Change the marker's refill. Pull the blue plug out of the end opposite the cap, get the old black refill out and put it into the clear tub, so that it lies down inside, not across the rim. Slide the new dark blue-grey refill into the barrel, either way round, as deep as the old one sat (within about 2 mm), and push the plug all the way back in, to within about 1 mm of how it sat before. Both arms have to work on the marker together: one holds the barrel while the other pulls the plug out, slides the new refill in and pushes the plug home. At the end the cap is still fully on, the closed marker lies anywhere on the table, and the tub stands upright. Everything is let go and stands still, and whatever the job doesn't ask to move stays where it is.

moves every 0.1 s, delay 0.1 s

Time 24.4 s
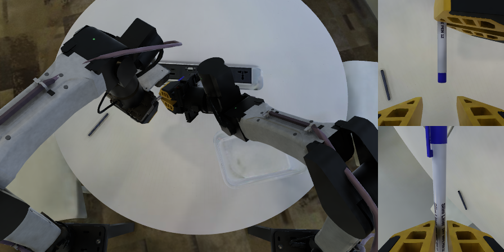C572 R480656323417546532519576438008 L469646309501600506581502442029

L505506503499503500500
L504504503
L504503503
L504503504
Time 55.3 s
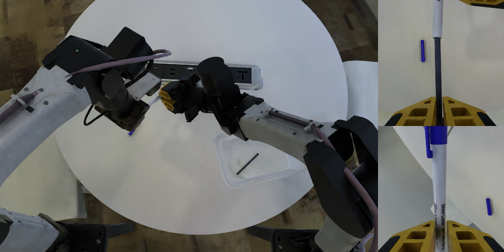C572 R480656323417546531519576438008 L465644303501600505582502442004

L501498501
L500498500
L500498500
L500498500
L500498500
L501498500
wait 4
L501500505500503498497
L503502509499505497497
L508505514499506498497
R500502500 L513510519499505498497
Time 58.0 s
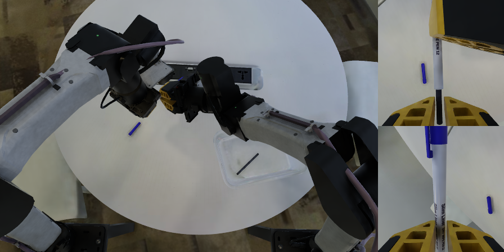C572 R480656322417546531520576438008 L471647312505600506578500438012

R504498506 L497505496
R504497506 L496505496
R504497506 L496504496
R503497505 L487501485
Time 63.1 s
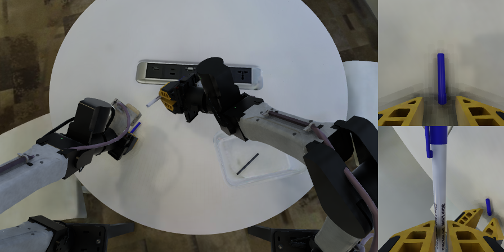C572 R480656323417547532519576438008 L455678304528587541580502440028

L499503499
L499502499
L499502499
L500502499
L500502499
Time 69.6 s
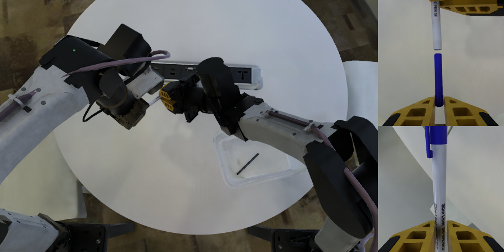C572 R480657323417547532519576438008 L466644305504599509575503434007

L499507499
L498505498
L498504498
L499503498
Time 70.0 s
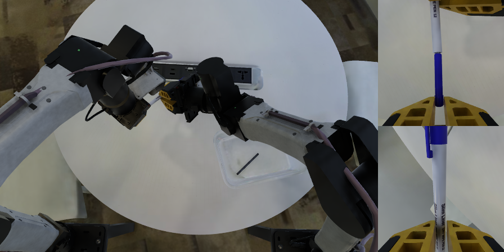C572 R480657323417547532519576438008 L466645305503600508575503434007

hold
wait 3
L500499500499497500494
L501498501499495499494
L501496502500496499494
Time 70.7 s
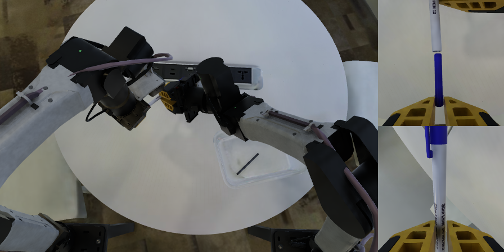C572 R480657323417547532519576438008 L466646305502600507575503434007

L501493502500496499494
L502493503
L503493505
L503492505
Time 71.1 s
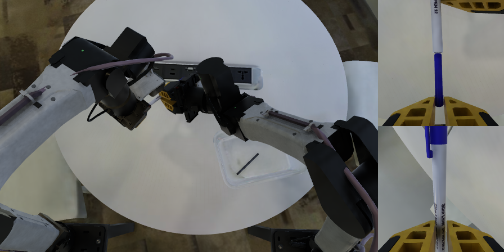C572 R480657323417547532519576438008 L466647305502600506576503435007

L503491505502498498494
L503490505502498498494
L502490504502498499494
L502490504502498499494
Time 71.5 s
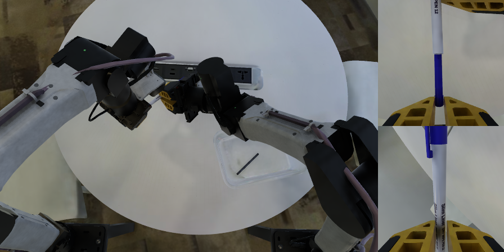C572 R480656323417547532519576438008 L466647305502600506576503435007

L503491504502499498494
L502493503
L501496501
hold
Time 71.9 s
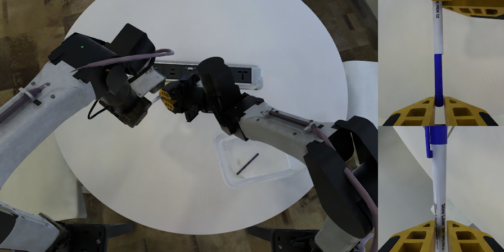C572 R480656323417547532519576438008 L466645306502600507577503436007

hold
L501499501501501500494
L501500501501503500494
L501500502501503500494
L501501502501503500494
L501501502501503500494
L501501502
L501501502
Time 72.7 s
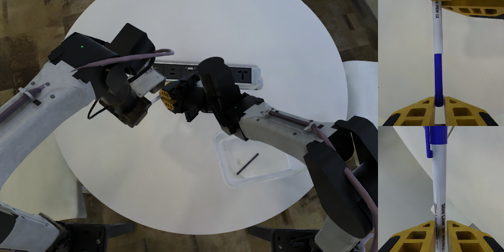C572 R480656323417547532519576438008 L466645306502600507577503436007

L501501502
L501501502
L501501502
hold
hold
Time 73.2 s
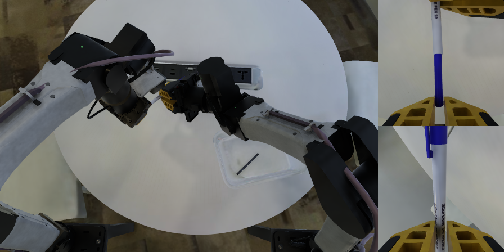C572 R480656323417547532519576438008 L466645306502600507576503435007

hold
hold
hold
hold
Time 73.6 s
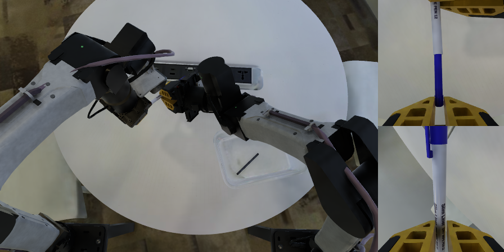C572 R481656323417547532519576438008 L466645306503600507575503434007

hold
hold
hold
L501501500
L501501501
L502501501
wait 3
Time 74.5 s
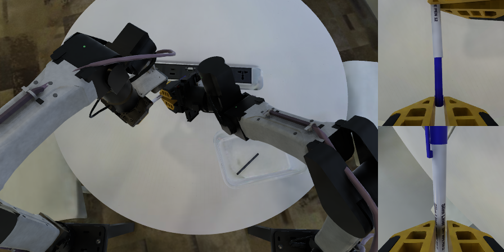C572 R481656324418547532519576438008 L467646307503600508575503434007

hold
L502500502499499501494
L504501504499498502494
L506502506499497502494
L507503506499497502494
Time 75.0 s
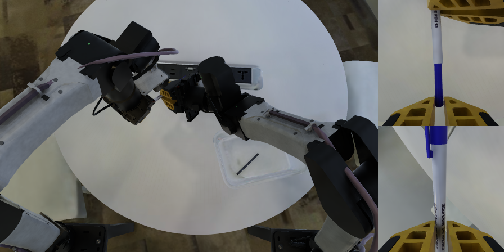C572 R481656324418547532519576438008 L468646308502600507575503434007

L507503507
R498499499 L506503506
R498499498 L504502505
R498499498 L504502503
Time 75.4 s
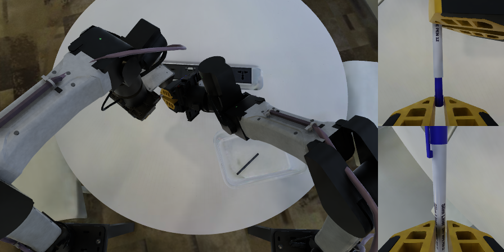C572 R481657324418547533519576438008 L470648311500600507576504435007

R498499498 L502501502
R498499498
R498499499
R498499499
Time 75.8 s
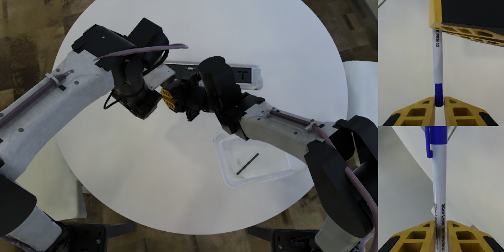C572 R481657324418547533519576438008 L471648311500600506576504435007

R498499499
R498499499
R498499499
hold
L500499499500499500515
L500499499500500500515
L500500499500500500511
R504500505 L499501498
R505500508501503499493 L499501498
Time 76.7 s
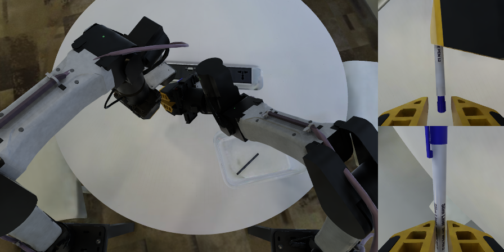C572 R479656322416546529520576438008 L471648312501600507577504436020

R505501507501503499493 L499501498
R504500506501503499493 L497500495498499497500
R503500505 L495500493496497494500
R503500505 L493500492495496492500
R502500503 L492499490496497493500
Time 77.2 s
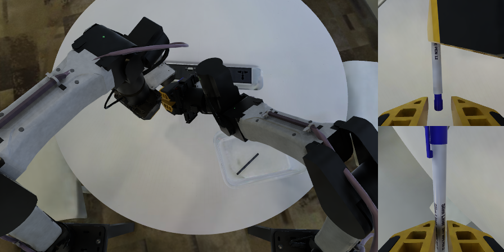C572 R480656322417547531520576438008 L471648311502600505577502437020

R502500502 L491495489498498494500
R501500502 L492493488500499495500
L494494491500499496500
L495495494
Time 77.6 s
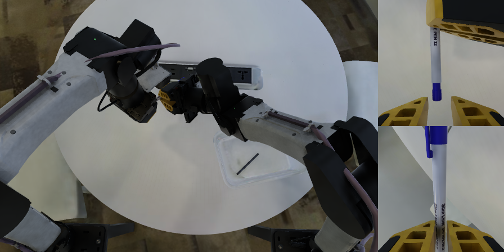C572 R480657323418547532520576438008 L470648309505600503579497438020

L495497495
L495497495
L495497496
L495497496
L496497497
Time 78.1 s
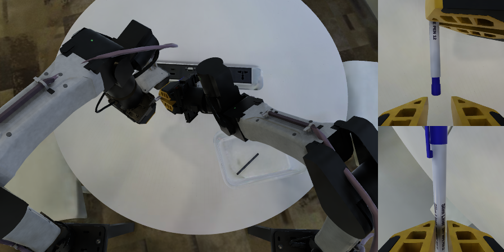C572 R480657323418547532520576438008 L469648308506600502579496439020

L498498498
hold
hold
hold
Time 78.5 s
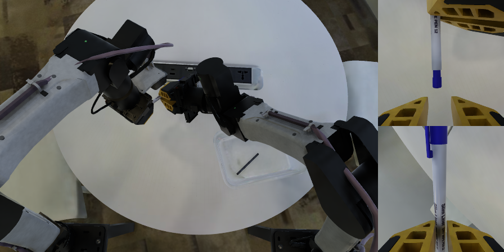C572 R480657323418547532519576438008 L468647308508600502579495439020

hold
hold
L500500500500501500480
L500500500500500500480
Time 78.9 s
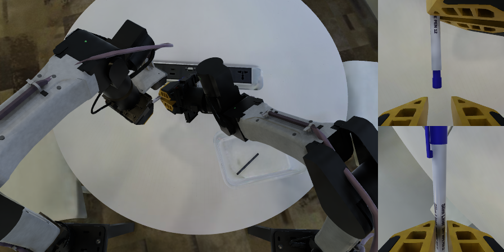C572 R480657323418547532519576438008 L468647308508600502579495439012

hold
hold
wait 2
L500503502501500501500
L501505504
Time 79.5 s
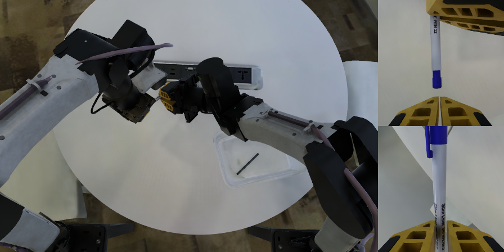C572 R480657323418547532519576438008 L468648308508600502579495439000

L502506505
L503507507
L503507506
L503507505
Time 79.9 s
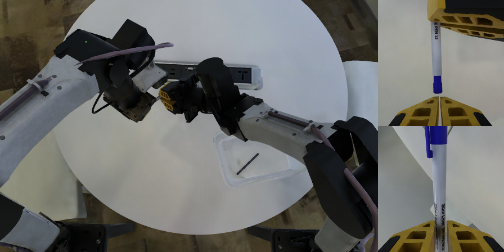C572 R480657323418547532519576438008 L469648309509600504579495439000

R498498497500498501493 L504507507
R495496494500497501493 L506508509500499501500
R493494491500495502493 L508509511
R491492488500494503493 L509508512
R488490485500492504493 L511509514501499500500
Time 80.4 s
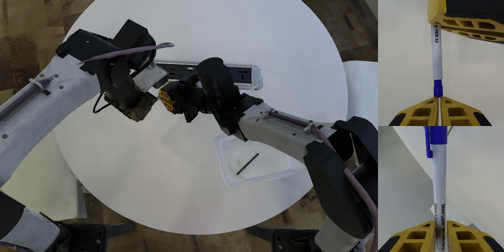C572 R480656323418547532519576438008 L469648309509600504579495439000

R486487482499490505493 L512509516
R485488480499490504493 L511508514
R484488480499489505493 L510508513
R483487479500489505493 L509507512
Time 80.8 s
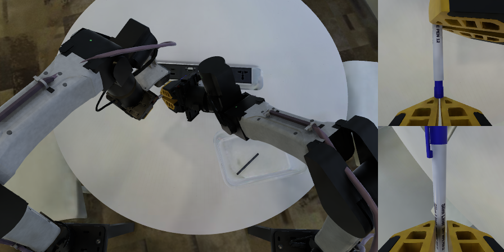C572 R481657324418547533519576438008 L470649310509600504579495439000

R483487479500489505493 L509506512
R483487479500489505493 L509506512
R481486477499488505493 L507505510
R481486476499488506493 L505504507
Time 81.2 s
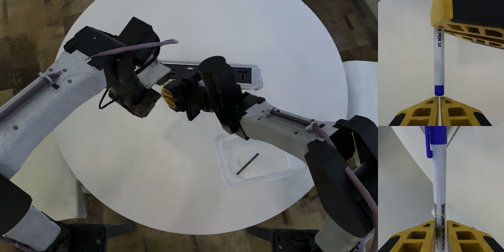C572 R482657325419548534519576438008 L471650312509600504579495439000

R481486477499488506493 L503501504
R486489482499490505493 L499499500
R489492487499493503493 L497498497500500501500
R492494490499494503493 L494497494
R494496493500496502493 L493496492
R496497495500497501493 L492495491499500502500
R497498496 L491494489
R497498496 L490493488
